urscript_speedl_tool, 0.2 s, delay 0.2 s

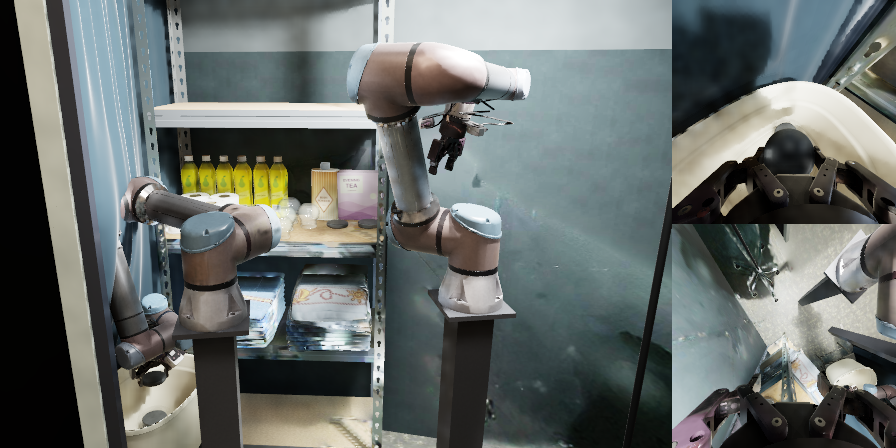R 304 296 1543, -20 97 16, -67 -1 -75, 87. L -581 957 1492, -17 96 21, 79 0 61, 78. Camera 546, 0 28 96, 100 0 0

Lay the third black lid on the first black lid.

speedl(in_tool([0.000, 0.000, 0.000, 0.00, 0.00, 0.00]), a=5) # right
rq_move(0) # right
speedl(in_tool([-0.001, -0.001, -0.009, 0.00, 0.00, 0.00]), a=5) # left
rq_move(145) # left
